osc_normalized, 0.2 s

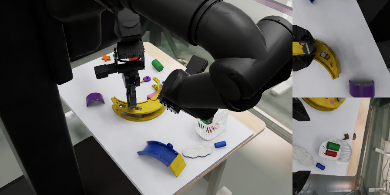R 242 -263 176, 55 15 -82, 26 -97 -1, 108. L 160 -8 76, 0 1 -100, 40 92 0, 28. Camera -320 -720 898, 45 58 -68, 79 -61 0

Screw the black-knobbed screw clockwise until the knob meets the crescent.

[0.000, 0.000, 0.000, 0.000, 0.000, 0.000, -1.00, -0.002, 0.000, -0.004, -0.009, -0.004, -0.476, 1.00]
